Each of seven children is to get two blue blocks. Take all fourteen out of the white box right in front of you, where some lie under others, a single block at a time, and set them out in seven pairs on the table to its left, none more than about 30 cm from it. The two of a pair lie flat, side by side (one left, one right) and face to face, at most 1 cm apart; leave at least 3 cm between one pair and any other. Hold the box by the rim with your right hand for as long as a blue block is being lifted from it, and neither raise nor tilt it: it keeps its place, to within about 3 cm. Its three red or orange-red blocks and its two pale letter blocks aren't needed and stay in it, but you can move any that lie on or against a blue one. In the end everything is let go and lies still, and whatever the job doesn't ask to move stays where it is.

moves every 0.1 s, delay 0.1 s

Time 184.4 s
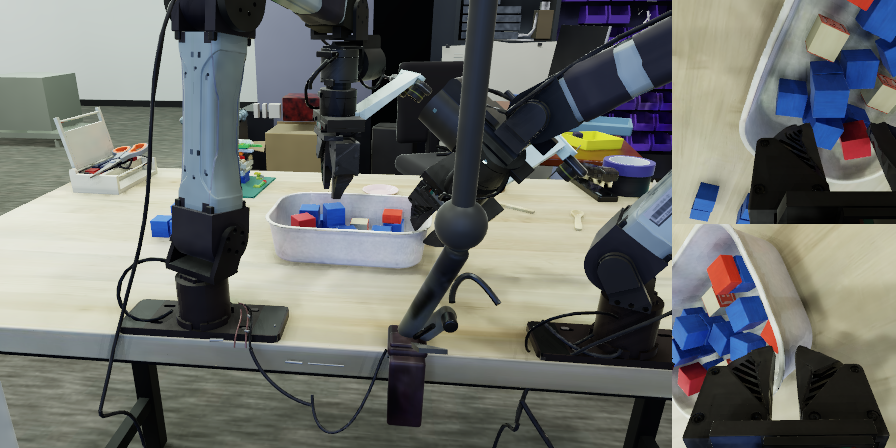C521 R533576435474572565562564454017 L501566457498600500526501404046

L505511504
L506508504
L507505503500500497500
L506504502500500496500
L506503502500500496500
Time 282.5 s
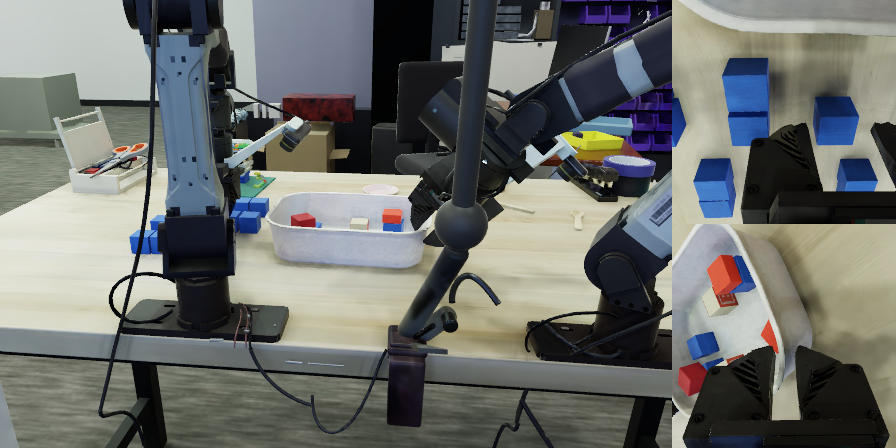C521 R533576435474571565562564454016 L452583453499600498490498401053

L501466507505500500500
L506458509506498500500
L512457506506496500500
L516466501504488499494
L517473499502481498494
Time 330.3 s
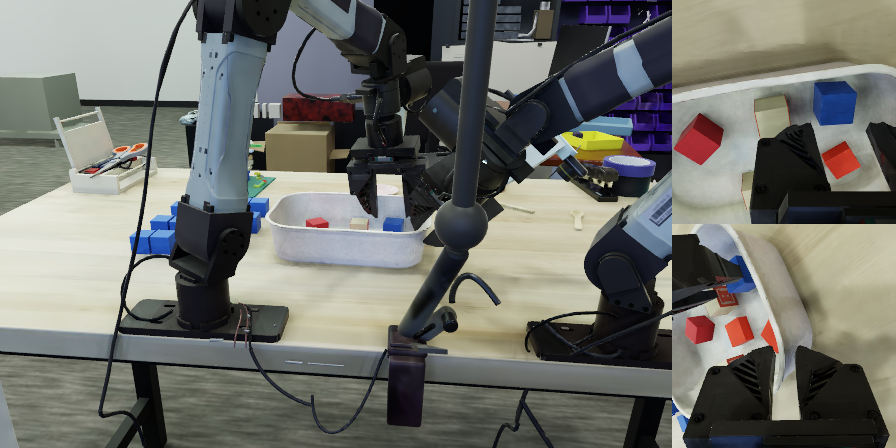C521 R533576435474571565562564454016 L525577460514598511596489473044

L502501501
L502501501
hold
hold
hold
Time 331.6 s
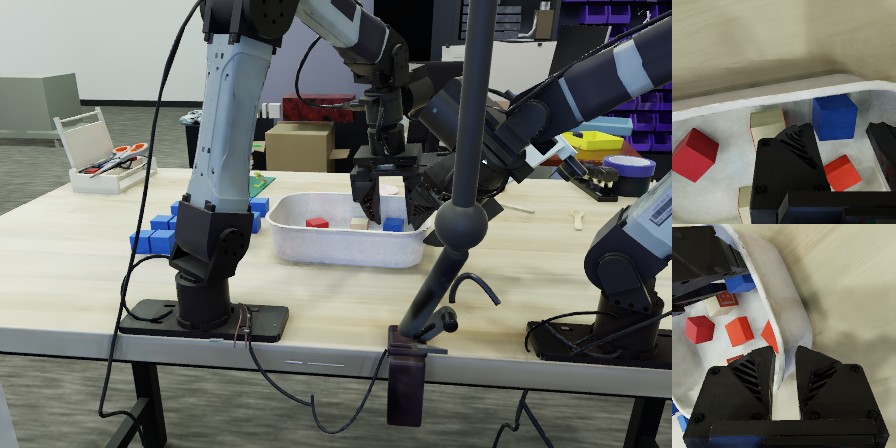C521 R533576435474571565562564454016 L526581462514598511596489473044

L501506501
L501506501
L501506501
L501504501
hold
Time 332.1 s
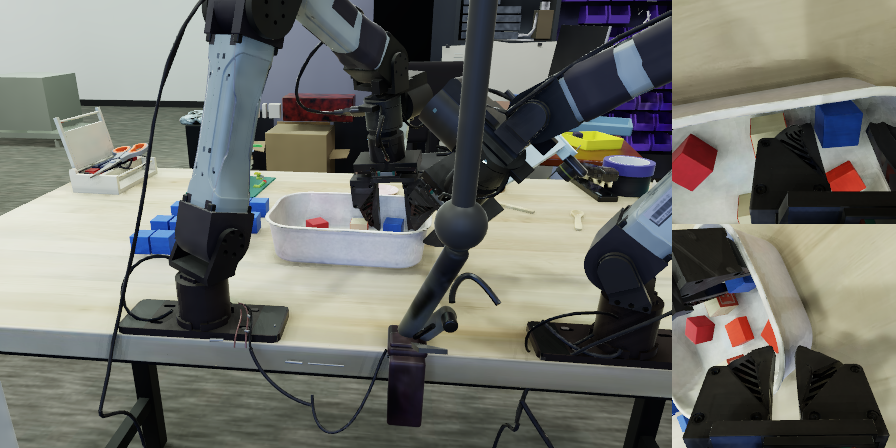C521 R533576435474571565562564454016 L526583462514598511596489473044

hold
hold
hold
hold
hold
L499500500500500500473
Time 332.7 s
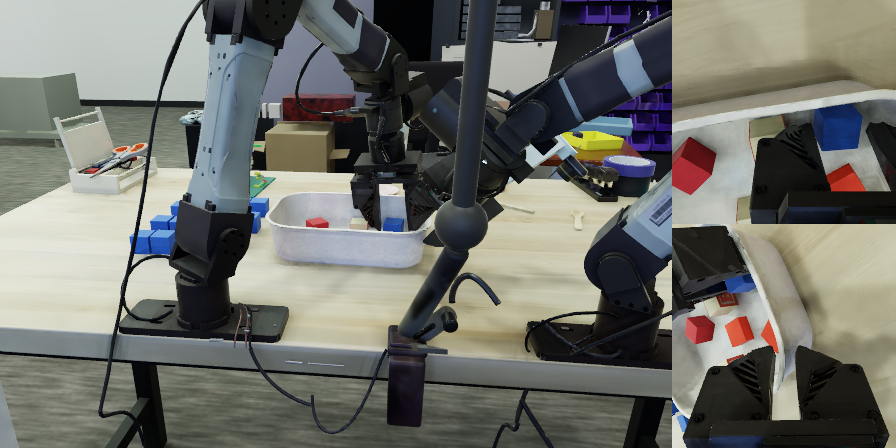C521 R533576435474571565562564454016 L527583462515598512596489473044

L500499500500500500473
L500499500500500500486
L499500500500500500488
L499500500500500500488
L499500500500500500488
L501482501502500499490
L502465503503500498490
L499451502504499497490
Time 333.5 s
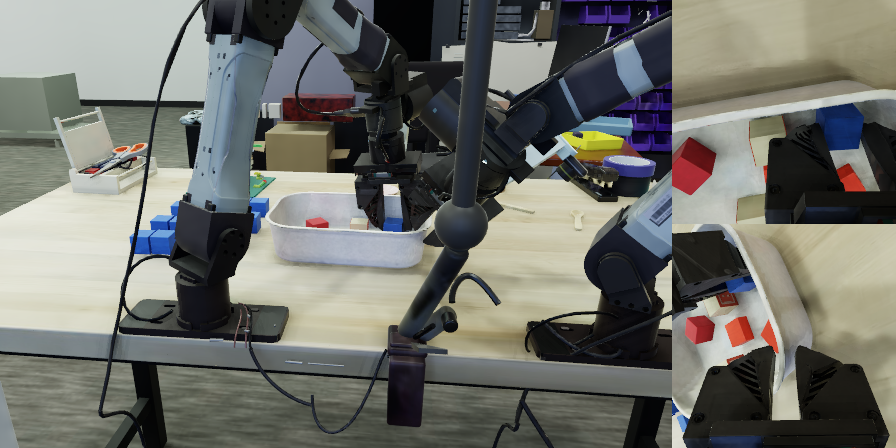C521 R533576435474571565562564454016 L526583462514598511596489473030

L497438503505498496490
L487439503505490496490
L478445502503481497490
L466461498500475499490
L459472495498471501490
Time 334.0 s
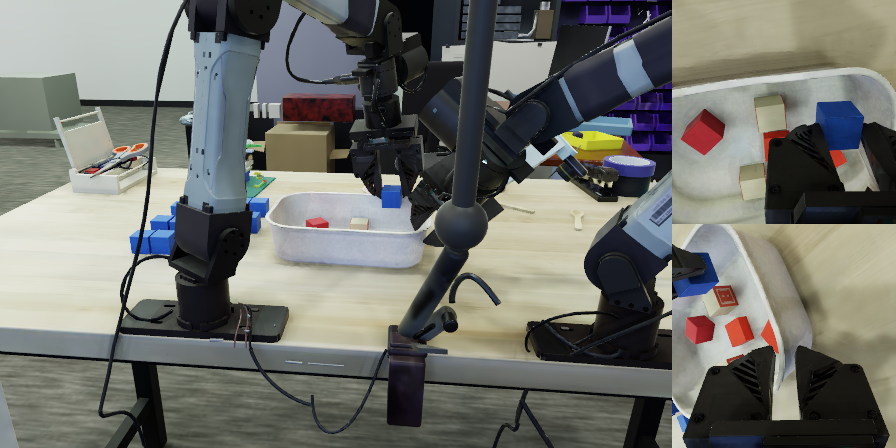C521 R533576435474571565562564454016 L524568463517597515597486480030

L455476494499470502490
L453480493499470502490
L451483491500471502490
L452484492501471502490
L453486491501471502490
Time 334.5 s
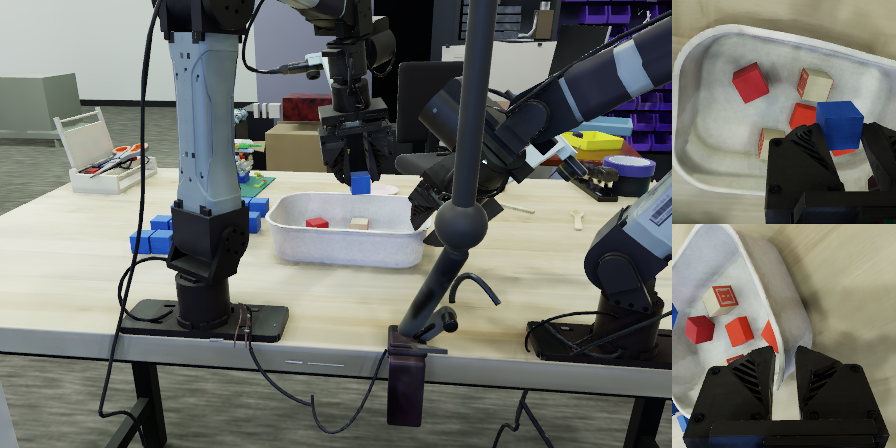C521 R533576435474571565562564454016 L509562462512598517598486514030

L455487490501471502490
L455489488501471502490
L455491487501471502490
L456492485502471503490
L456493484502471503490
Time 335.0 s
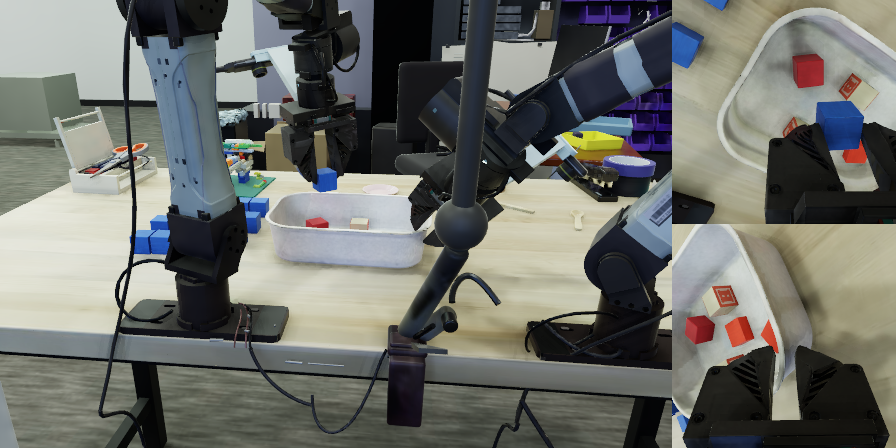C521 R533576435474571565562564454016 L494560458506598519588486546030

L457493482501471503490
L458493481501471503490
L459494479501471503490
L460495476501471503490
L461496474501471503490
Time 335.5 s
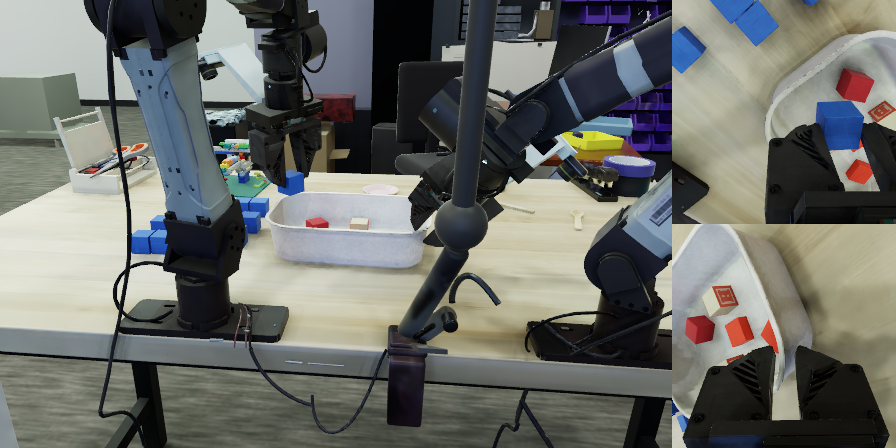C521 R533576435474571565562564454016 L479560452499598519565486574030

L462496473500471503490
L464498472500471503490
L465500470500471503490
L467504468499471503490
L468505468499471503490
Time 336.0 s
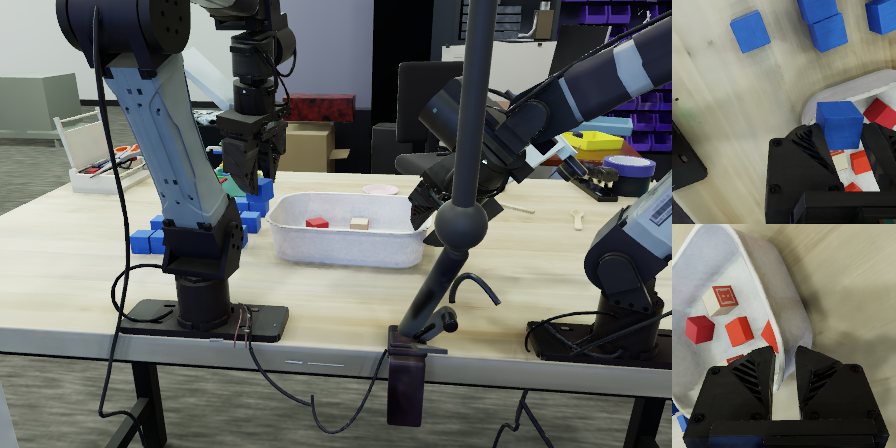C521 R533576435474571565562564454016 L469561444494598518540486591030

L472511473500473503490
L475515479502475503490
L482525486502483503490
L487528495503490503490
L491521501504495503490
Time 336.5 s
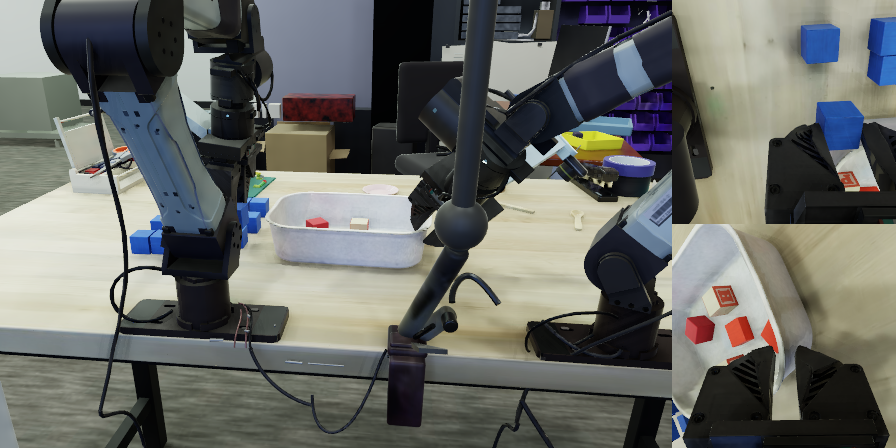C521 R533576435474571565562564454016 L461570434489599513514489598030

L492517506504497503490
L493513508504498504490
L493514506503498504490
L493510504502499504490
L490507504502499504490
